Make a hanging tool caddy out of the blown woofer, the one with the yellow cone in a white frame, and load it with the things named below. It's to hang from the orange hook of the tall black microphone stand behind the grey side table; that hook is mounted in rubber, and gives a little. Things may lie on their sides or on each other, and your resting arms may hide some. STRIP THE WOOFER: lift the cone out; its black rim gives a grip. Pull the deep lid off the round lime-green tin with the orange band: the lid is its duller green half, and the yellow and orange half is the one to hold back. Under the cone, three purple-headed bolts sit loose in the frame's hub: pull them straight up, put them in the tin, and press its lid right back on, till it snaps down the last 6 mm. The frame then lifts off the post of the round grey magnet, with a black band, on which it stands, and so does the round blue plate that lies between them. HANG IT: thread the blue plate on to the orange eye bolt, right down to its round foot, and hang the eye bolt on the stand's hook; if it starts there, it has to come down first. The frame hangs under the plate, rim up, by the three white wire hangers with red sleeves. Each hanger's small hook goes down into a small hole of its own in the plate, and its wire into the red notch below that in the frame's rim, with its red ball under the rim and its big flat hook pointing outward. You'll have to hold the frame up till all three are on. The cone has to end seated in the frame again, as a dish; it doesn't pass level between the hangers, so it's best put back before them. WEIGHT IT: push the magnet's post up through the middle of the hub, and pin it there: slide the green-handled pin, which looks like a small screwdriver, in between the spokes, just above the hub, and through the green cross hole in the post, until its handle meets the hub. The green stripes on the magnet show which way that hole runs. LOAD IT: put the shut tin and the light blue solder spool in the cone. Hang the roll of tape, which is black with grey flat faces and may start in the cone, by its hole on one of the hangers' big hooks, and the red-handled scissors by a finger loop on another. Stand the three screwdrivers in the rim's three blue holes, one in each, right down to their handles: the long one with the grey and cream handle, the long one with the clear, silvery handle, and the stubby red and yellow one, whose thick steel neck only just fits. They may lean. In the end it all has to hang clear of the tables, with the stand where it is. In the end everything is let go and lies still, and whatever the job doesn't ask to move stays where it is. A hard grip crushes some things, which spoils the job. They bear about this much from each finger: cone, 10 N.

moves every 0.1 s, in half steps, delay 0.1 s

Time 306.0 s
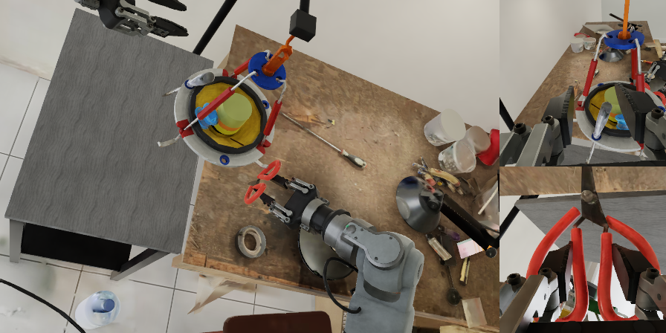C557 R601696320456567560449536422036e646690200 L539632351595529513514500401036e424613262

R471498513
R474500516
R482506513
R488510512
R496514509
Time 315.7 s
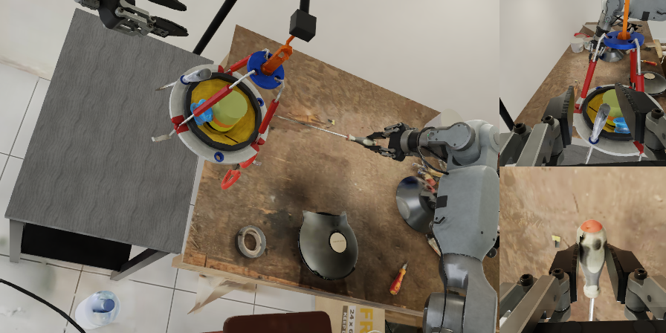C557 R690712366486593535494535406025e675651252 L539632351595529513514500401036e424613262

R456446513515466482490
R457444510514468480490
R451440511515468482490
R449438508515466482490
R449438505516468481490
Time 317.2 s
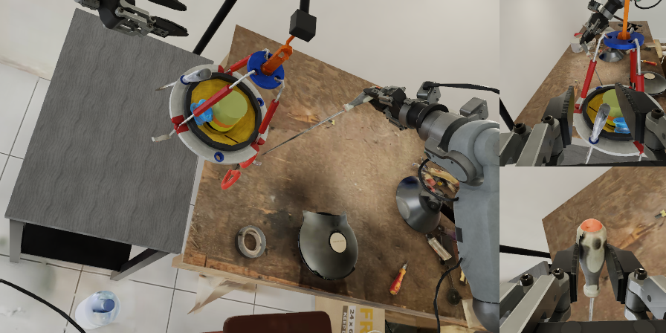C557 R654667371488573567578549461025e687639236 L539632351595529513514500401036e424613262

R445438491524472485490
R445436491525472487490
R444436489525472487490e516468472
R446434488525474487490e514462473
R448434487526474484490
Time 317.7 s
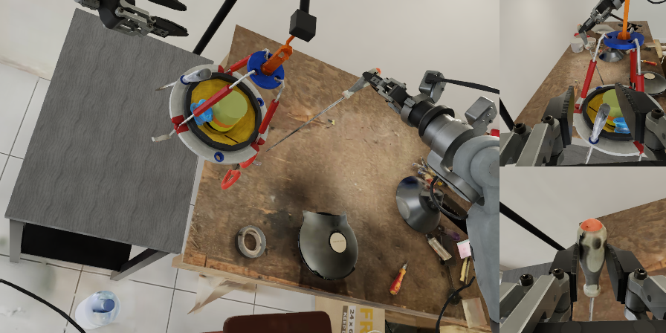C557 R641651370478559578590543493025e691633229 L539632351595529513514500401036e424613262

R443434488527472486490
R442434486525472487490
R446434484524474485490
R446432484524474485490e506470491
R446428484524474485490e508468493
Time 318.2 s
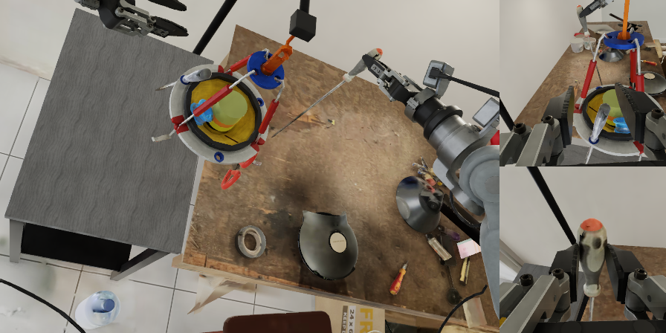C557 R626634367464544582593529524025e692629225 L539632351595529513514500401036e424613262

R448430485525476483490
R445430482525474483490
R443432479523474484490
R441426480523472484490
R437422477523472484490e500476519
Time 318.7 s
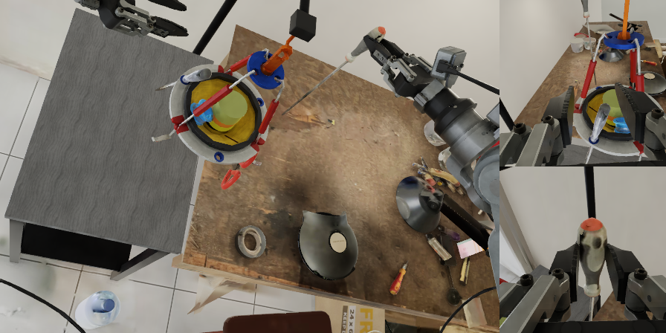C557 R612617362451533580586507550025e693625227 L539632351595529513514500401036e424613262

R432418473516472492490e499470526
R429418468511470495490
R443440476505476501490
R463466485500486504490
R474482488498490504490e500476507
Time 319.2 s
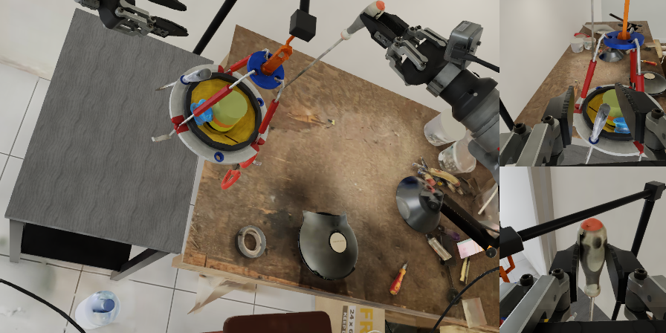C557 R596601355434528570572498569025e692621234 L539632351595529513514500401036e424613262

R477484488498490504490e501472502
R486488492499494503490
R493490497
R496500498
R496508498e504482491
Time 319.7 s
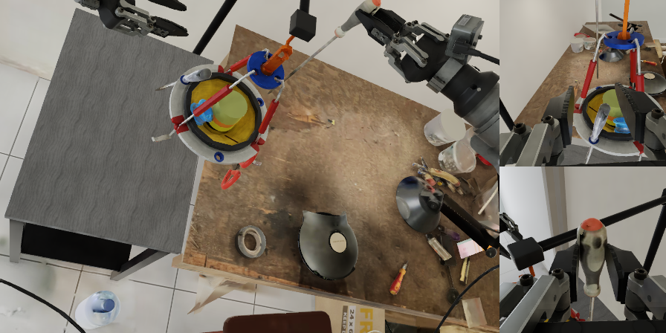C557 R592598354429527565568500573025e692617235 L539632351595529513514500401036e424613262

R496512498e504478488
R499510498
R499508498
R499508498
R499508498
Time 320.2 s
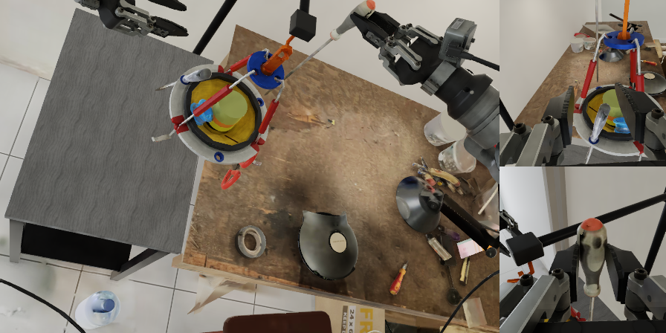C557 R591600354429527565568501574025e692615233 L539632351595529513514500401036e424613262

R499504498e501488495
Re501488495
hold
hold
hold
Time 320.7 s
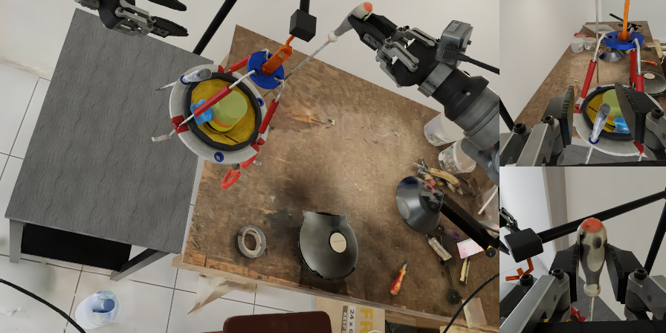C557 R591601353429527565568501574025e693614232 L539632351595529513514500401036e424613262

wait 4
R500506500497500499490
R497512499
R498518501
R498522501
R500516500
R500514500e502486492
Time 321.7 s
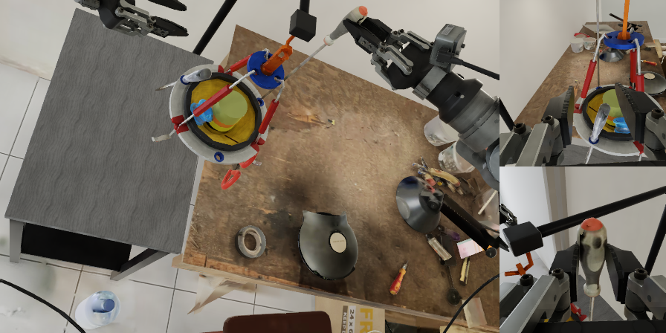C557 R591604353429528565568501574025e693614232 L539632351595529513514500401036e424613262

R500514500e502484492
R500516500
R499508498
R500506500
R500510500
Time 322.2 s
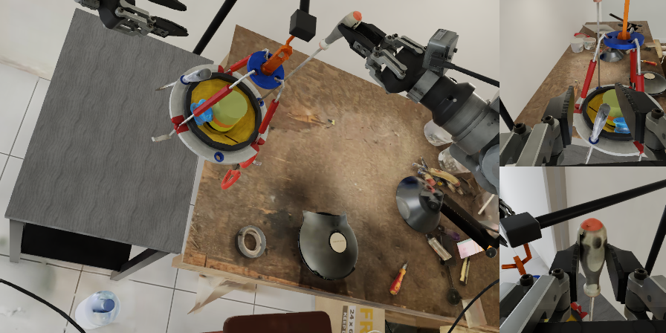C557 R591607353429528565568501574025e693612231 L539632351595529513514500401036e424613262

R500512500
R500514500
R500508500
R499506498e501490497
Re501490497
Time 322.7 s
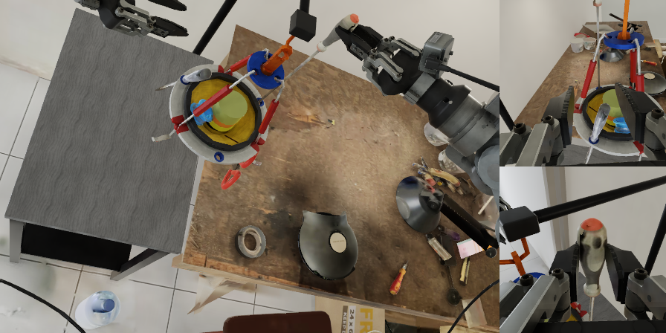C557 R591609353429528565568501574025e693613230 L539632351595529513514500401036e424613262

hold
hold
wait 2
R498522501
R498544501
R498564501
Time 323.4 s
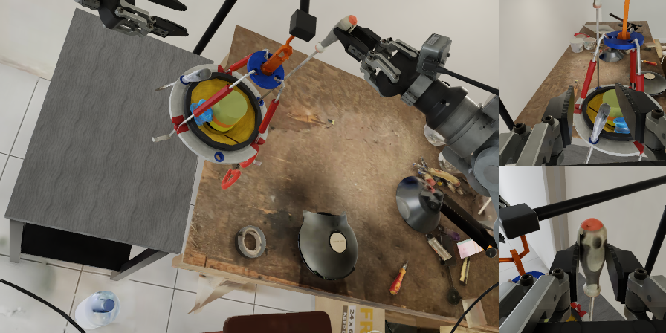C557 R590611354429527565568501574025e693612230 L539632351595529513514500401036e424613262

R500562500
R499562498
R497562499
R497562499
R500562500
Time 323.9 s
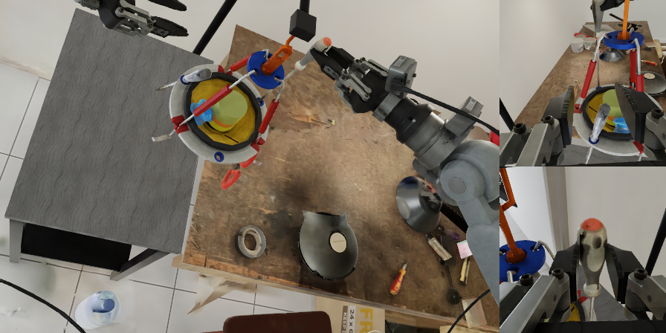C557 R590625354429527565568501574025e693614228 L539632351595529513514500401036e424613262

R500562500
R498562501
R498560501
R498560501
R501558502
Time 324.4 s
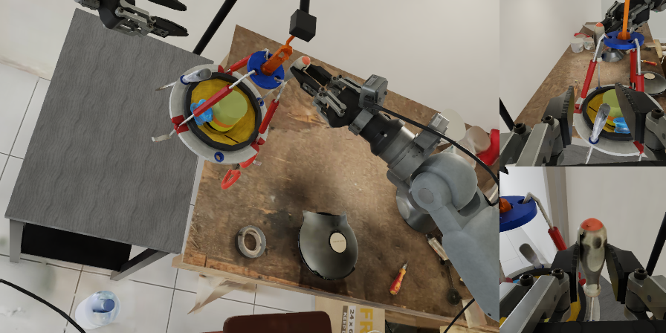C557 R590639354429527565567501574025e693617228 L539632351595529513514500401036e424613262

R501554502
R499542503
R499532503
R499524503
R501524502
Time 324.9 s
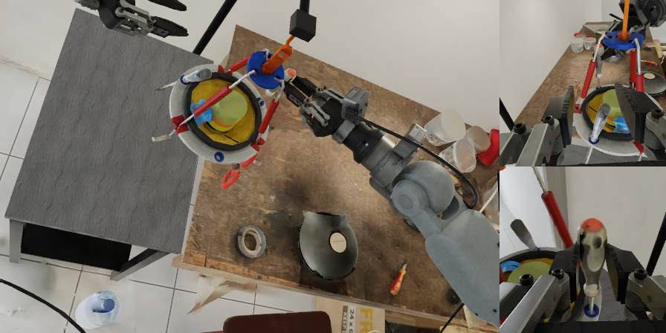C557 R589649354429528565567501574025e693619229 L539632351595529513514500401036e424613262

R500522500
R500522500
R498522501
R499524503
R499524503
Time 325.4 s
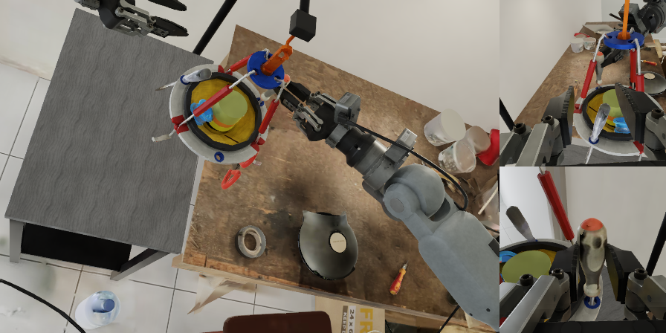C557 R589654354429528565567501574025e693619230 L539632351595529513514500401036e424613262

R501522502
R500514500499502498514
R500508500499502498512
R497502499500500500510
hold
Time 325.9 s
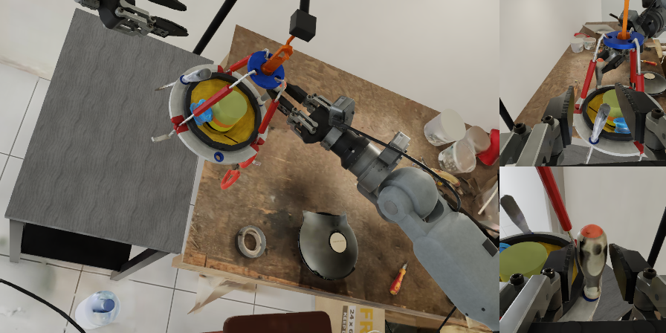C557 R590657354430528565568501573034e693620230 L539632351595529513514500401036e424613262

hold
R500504500
R500504500
R513498487
R527492474
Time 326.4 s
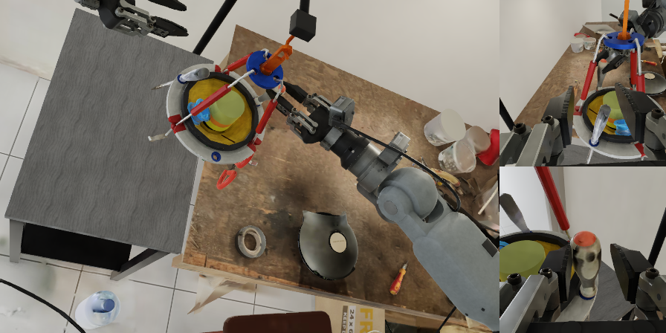C557 R590657354429528565568501573035e693620229 L539632351595529513514500401036e424613262

R536478466
R536464464
R542446461
R544434457
R525454475
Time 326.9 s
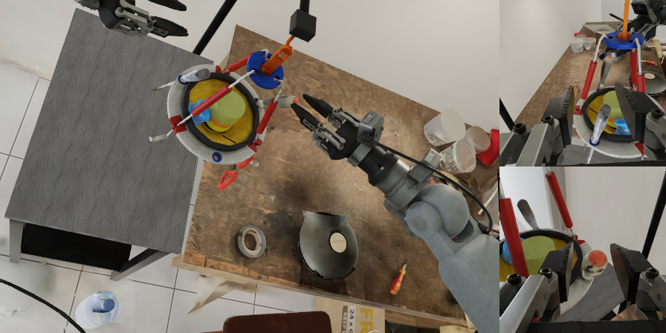C557 R600649345430528565568502573035e695616217 L539632351595529513514500401036e424613262

R506484494
R496502498
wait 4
R522510505498506497500e499498491
R588530517495524491500e499492463
R680554522490548487500e494486421
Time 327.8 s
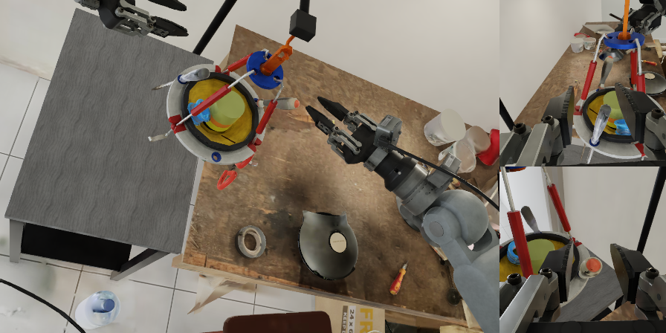C557 R605647343433530568571500570035e694615209 L539632351595529513514500401036e424613262

R762578507485570483500e485488387
R823598469481586484500e472500362
R697560466489552493500e480508414
R703570430488556496500e468520409
R769610369482582497500e445540374
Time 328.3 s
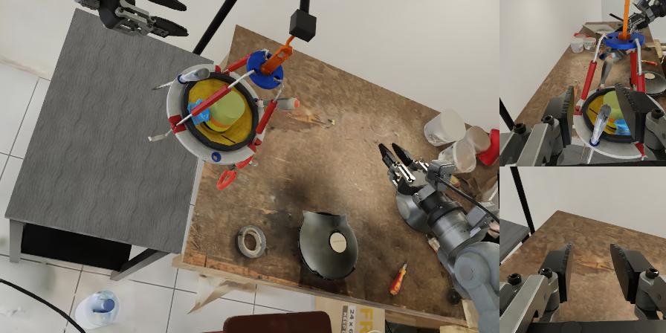C557 R665665340482545588597497522035e689614184 L539632351595529513514500401036e424613262

R698592391484560500500e457532407
R646602371483552506500e449546421
R657636323480568510500e426570405
R607616360485550509500e444552431
R548608382487540513500e447554451
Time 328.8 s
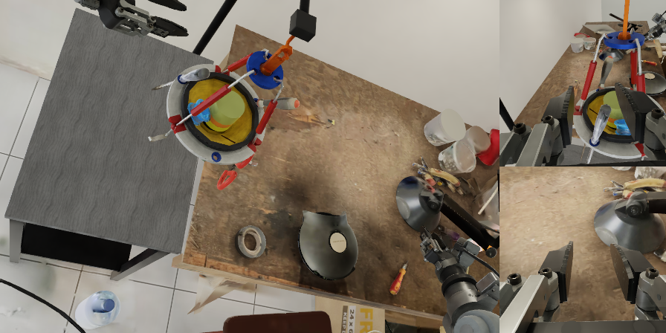C557 R714694303530560574593498464035e675626160 L539632351595529513514500401036e424613262

R537624365485546514500e434570449
R514644358481542519500e429568452
R494584424489522513500e458544477
R495528477498508504500e483518492
R502504496
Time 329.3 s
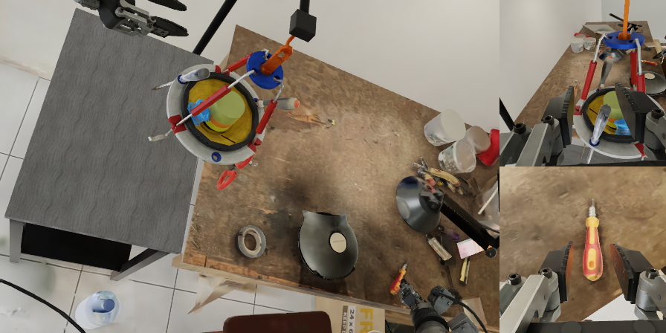C557 R719719277542571556579501439035e663639150 L539632351595529513514500401036e424613262

hold
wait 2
R505520504
R509534506
R509538506499502503500
R507530508
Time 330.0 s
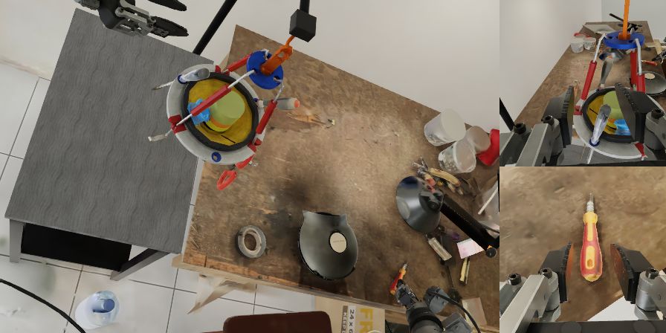C557 R720724278543571556579501438035e664640152 L539632351595529513514500401036e424613262

R506524506
R505520504
R504514502
R502510503
R502510503
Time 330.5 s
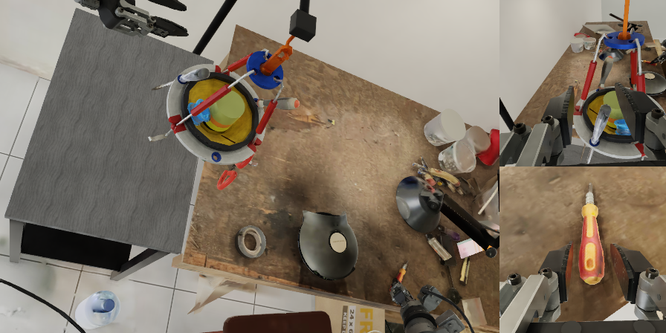C557 R722729279543571555578502437035e665642154 L539632351595529513514500401036e424613262

R502510503
R502510503
R502510503
R502510503
R501506502500500500464
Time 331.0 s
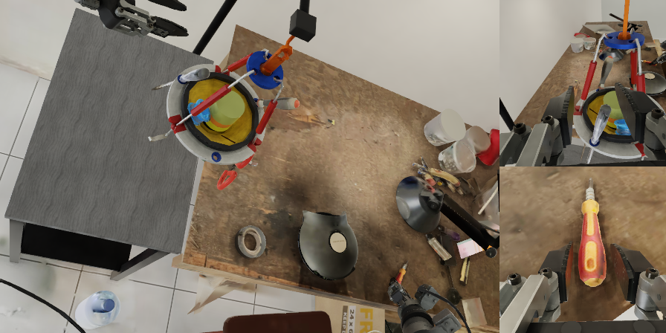C557 R722731280543571555578502437035e666643156 L539632351595529513514500401036e424613262

R500502500500500500464
R501500502500500500476
R501500502500500500479
R500500500500500500479
R500500500500500500479
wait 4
R500470500
R500442500
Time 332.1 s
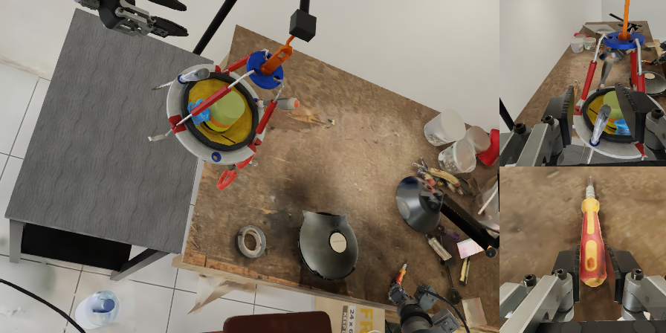C557 R722731280543572555578502437022e666643156 L539632351595529513514500401036e424613262

R488434512503494489490
R477444516503490482490
R457460522504486479490
R449462528505482474490
R441470529507480473490
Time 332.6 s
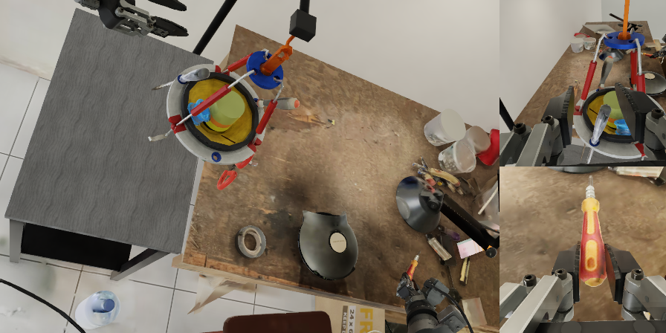C557 R718717284548563560582491443022e665640153 L539632351595529513514500401036e424613262

R439470527507480473490
R438470526507480473490
R437468527509478473490
R435468528510478475490
R436468525510480475490
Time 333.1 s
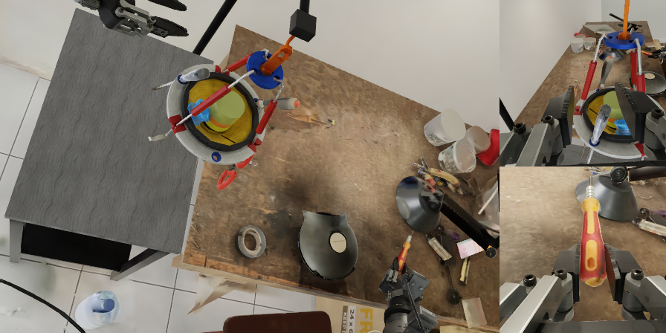C557 R703707291551544574586472458022e665637152 L539632351595529513514500401036e424613262

R450476521508484483490
R467488511505488492490
R481490507505492492490
R483494506503494493490
R487496506502496496490
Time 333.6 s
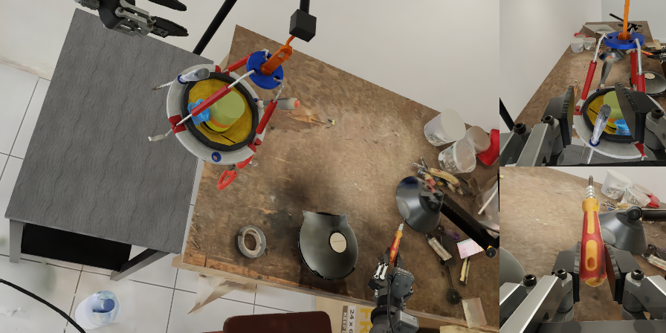C557 R693702295547533582586463466022e666636152 L539632351595529513514500401036e424613262

R491492505502496496490
R491494505
R491494505501498497490
R490494503502496496490
R490494503502496496490
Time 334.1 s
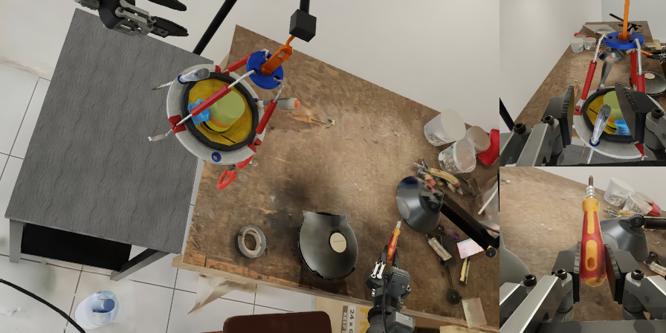C557 R691701296545530584586461467022e667636153 L539632351595529513514500401036e424613262

R494500501
R498500501
hold
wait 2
R498494508501498497490e505500504
R488476531504490491490e515500517
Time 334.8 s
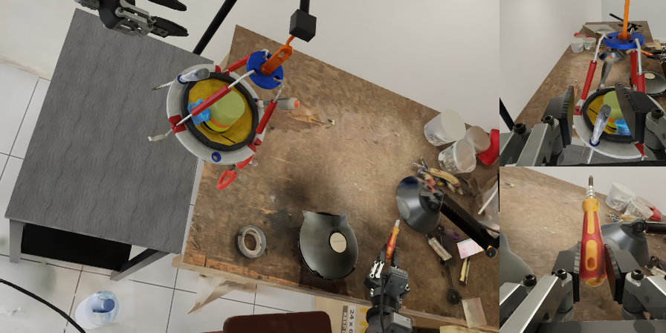C557 R690700296544529585586460468022e668636154 L539632351595529513514500401036e424613262

R469448561510480482490e531500532
R448422588517470473490e545498550
R425402604521462466490e554492566
R402384611524454459490e560484579
R374372609526448454490e562474591
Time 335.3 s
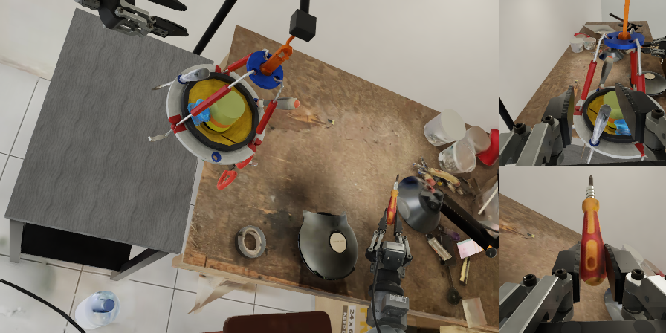C557 R676682316526508596581444483022e677634165 L539632351595529513514500401036e424613262

R350366596530442449490e561462601
R329368576533438443490e557450608
R319382552533436438490e550436613
R311402524531434436490e541422613
R316428497532434434490e527410610
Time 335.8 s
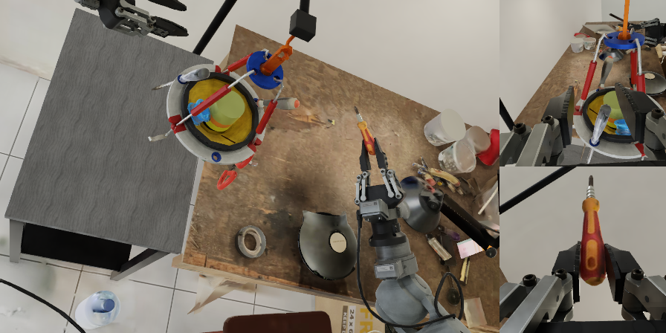C557 R633650334467483593546411500022e691622192 L539632351595529513514500401036e424613262

R332456474531434432490e516400603
R352488457527438432490e502398592
R382510445525440426490e490384579
R417522445521446431490e480386566
R451538450518454437490e471398553
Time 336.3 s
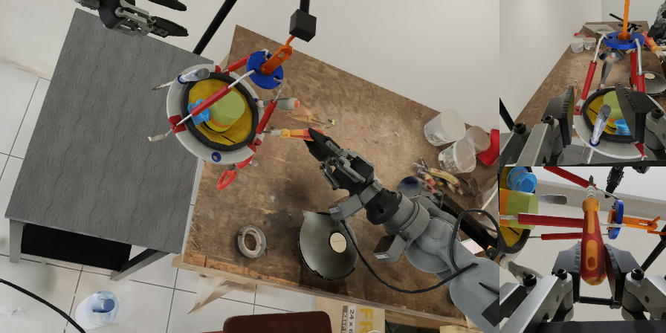C557 R594645324416503554488402486022e693597216 L539632351595529513514500401036e424613262

R476542456514460442490e468408543
R498540466511468449490e467420530
R510534475510476459490e470436520
R513524483507484470490e477454512
R509514492503490482490e485474507
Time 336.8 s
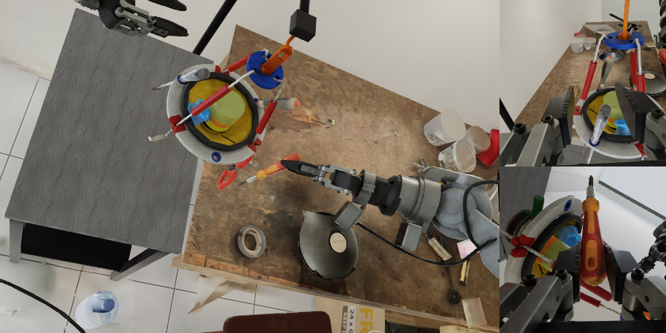C557 R591655314412539529453419466022e686576225 L539632351595529513514500401036e424613262

R503504498500496493490e493490504
R503502501
hold
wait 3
R484490500510494489490
R468480501520486479490
